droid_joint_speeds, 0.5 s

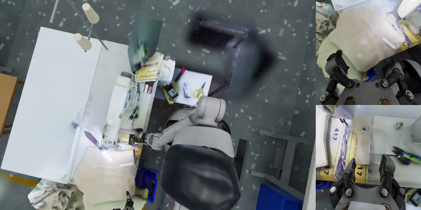R joints -87 -94 44 -94 -104 40 43, 389 40 53, 80 6 -60, 10 -99 4, 68. L joints 103 -69 -137 -112 33 -48 -67, 347 455 196, 74 -29 -60, -36 -93 1, 121. Camera 245 -157 1221, 1 -6 -100, -97 -24 0

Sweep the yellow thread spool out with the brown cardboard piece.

[0.05, -0.02, -0.03, 0.10, 0.05, 0.05, -0.05, 0.45, 0.00, 0.00, 0.00, 0.00, 0.00, 0.00, 0.00, 0.00]
